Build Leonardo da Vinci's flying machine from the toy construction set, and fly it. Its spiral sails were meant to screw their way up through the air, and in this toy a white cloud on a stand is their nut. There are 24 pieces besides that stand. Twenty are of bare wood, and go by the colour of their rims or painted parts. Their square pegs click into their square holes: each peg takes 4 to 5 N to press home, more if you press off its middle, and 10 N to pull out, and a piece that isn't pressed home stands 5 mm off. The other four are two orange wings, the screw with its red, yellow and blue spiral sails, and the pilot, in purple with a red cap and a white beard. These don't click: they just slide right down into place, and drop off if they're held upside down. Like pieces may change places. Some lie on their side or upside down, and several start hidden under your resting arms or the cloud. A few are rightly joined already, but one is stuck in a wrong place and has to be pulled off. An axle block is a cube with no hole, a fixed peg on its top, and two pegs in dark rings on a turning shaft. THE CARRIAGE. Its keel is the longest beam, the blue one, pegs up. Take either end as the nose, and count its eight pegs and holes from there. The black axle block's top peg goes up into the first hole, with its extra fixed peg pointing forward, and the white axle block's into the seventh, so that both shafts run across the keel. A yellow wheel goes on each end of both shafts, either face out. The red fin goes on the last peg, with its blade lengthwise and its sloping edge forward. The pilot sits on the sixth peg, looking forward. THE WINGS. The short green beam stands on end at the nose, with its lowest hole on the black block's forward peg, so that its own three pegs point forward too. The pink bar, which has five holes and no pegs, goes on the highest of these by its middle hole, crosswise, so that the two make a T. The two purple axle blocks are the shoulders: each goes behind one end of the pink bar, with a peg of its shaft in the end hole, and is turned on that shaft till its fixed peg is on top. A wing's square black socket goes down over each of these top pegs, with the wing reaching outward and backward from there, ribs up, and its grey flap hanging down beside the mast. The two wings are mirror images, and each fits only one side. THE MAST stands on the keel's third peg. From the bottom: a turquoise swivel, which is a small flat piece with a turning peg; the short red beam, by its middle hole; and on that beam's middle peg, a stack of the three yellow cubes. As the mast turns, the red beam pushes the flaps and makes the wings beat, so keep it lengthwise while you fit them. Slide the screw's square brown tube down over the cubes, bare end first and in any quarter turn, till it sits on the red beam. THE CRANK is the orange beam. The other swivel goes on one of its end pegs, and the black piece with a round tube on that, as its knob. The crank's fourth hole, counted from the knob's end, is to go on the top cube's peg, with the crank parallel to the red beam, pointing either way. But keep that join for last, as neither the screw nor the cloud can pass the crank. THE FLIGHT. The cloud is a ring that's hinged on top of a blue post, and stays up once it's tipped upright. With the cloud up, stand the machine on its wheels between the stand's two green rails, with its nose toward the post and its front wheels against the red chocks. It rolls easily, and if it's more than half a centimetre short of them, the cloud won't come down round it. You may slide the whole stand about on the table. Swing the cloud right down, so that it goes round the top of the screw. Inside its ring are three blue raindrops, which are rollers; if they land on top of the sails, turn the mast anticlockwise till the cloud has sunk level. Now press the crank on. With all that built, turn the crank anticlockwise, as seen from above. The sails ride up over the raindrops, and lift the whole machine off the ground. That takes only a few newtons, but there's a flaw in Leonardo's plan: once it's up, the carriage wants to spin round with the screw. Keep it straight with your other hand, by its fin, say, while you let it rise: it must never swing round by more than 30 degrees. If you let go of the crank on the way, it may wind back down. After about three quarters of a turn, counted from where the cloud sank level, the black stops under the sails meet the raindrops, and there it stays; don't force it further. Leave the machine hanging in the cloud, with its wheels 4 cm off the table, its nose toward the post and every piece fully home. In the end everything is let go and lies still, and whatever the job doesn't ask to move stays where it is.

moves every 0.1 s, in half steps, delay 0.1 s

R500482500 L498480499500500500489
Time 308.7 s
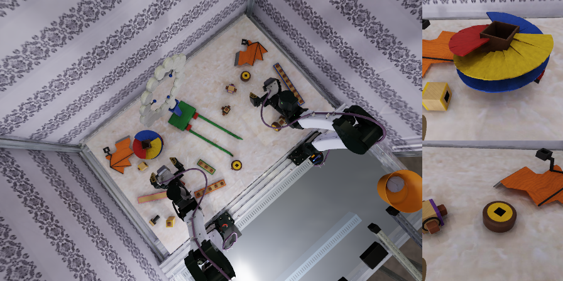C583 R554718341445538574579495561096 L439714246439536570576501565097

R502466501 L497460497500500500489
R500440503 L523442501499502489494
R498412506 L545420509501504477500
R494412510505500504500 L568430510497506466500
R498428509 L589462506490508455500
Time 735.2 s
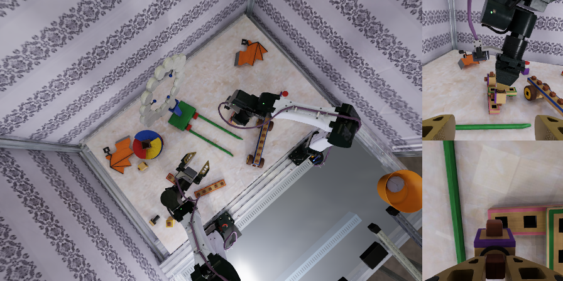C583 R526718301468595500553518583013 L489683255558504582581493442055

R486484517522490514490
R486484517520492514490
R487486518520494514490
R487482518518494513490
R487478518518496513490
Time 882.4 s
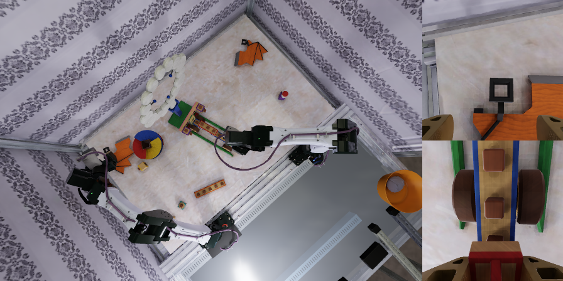C583 R528718269482598496550512586031 L370717257467571563589500546058

R502510501
R502508501501500496490
R502506501
R503506503
R503504503500500497490
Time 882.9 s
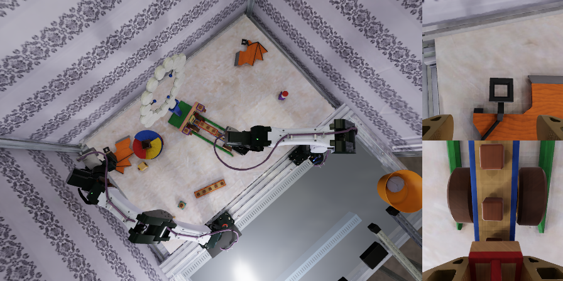C583 R529720268484599496550511586031 L370717257467571563589500546058

R504506501
R500506500
R494506500
R490506499
R486504498500500500490
R483504499
R481504497
R480496496500500503490
R477494496
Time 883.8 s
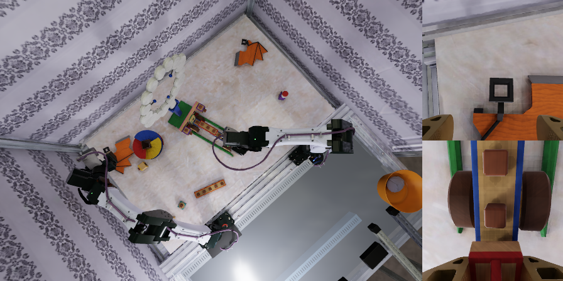C583 R528720268485599496550511586031 L370717257467571563589500546058

R478494498
R478494498
R478494498499502507490
R478494498499502507490
R478494498499502507490
R478494498499502507490
R478494498499502507490
R478494498499500507490
R481498497500500503490
R481502497500500500490
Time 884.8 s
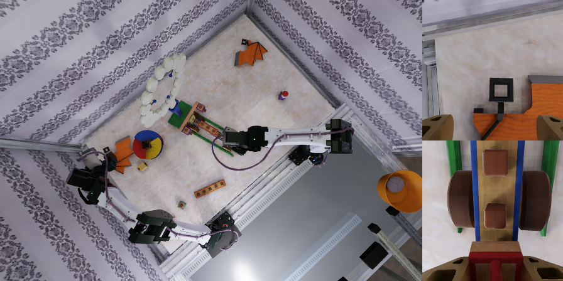C583 R528721268486599496550510586031 L370717257467571563589500546058

R484504497503500497490
R484504497502502494490
R486506498502502494490
R488506498504502493490
R488506498504500493490
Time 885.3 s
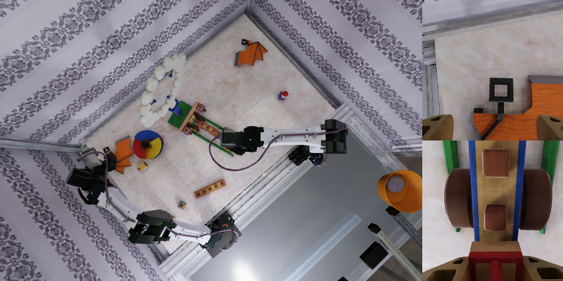C583 R528721268492600497551507586031 L370717257467571563589500546058

R490506499505502494490
R492506501505502494490
R493506502504502495490
R496506502504502493490
R497506503504502493490
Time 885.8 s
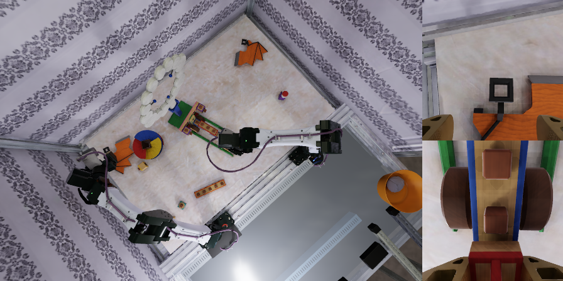C583 R528722268497600498550503586031 L370717257467571563589500546058

R500504503504502495490
R505504504
R507508504504502495490
R510512503502502494490
R516524503503502490490
R522536502503502487490
R526544503503502484490
R530552502503502481490
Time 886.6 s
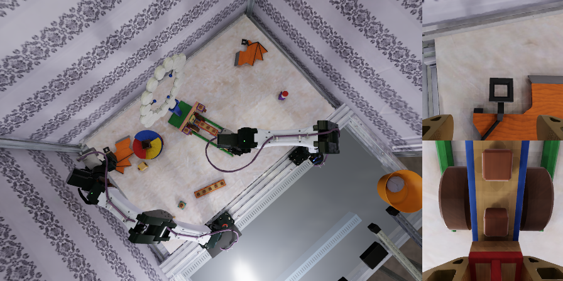C583 R528722268499600499551502586031 L370717257467571563589500546058

R530550502503502481490
R531548503503502481490
R520532504502502488490
R510518503501502493490
R506508502501502498490
R500498503502502501490
R500498503
R500498503
R500498503
R500498503
R502498504
R500498503
hold
R500498503
R500498503502502501532
R500498503502502501532
R502498504502502501528
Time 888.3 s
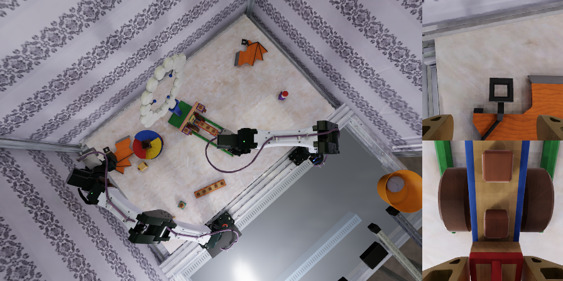C583 R526722268497600499551502586061 L370717257467571563589500546058

R509500505
R515500504
R517500504501502493500
R517500504501502493500
R519480505501502493500
R519460508501502493500
R521424512502504494500
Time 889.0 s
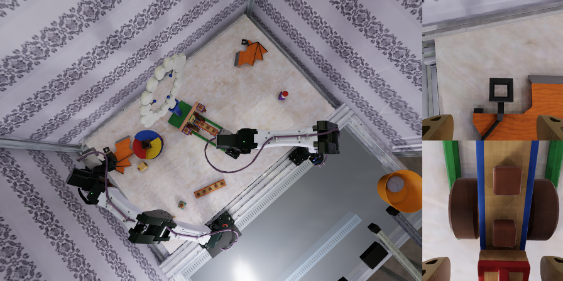C583 R525722268495600499550503586062 L370717257467571563589500546058

R527394518501506493500
R559388545501518490500
R593392570500528487500
R615414584499536486500
R617426585499538489500
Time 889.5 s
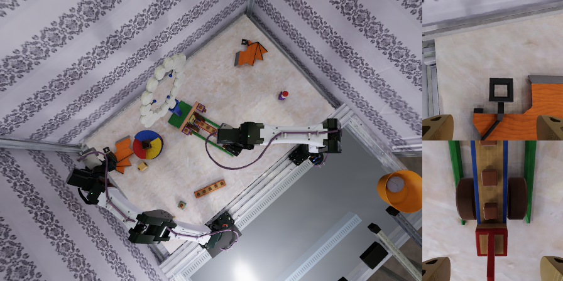C583 R527708273495600500555503583062 L370717257467571563589500546058

R611444573499538492500
R611466564497538487500
R609478563497540487500
R600480558496538489500
R600484555496540492500
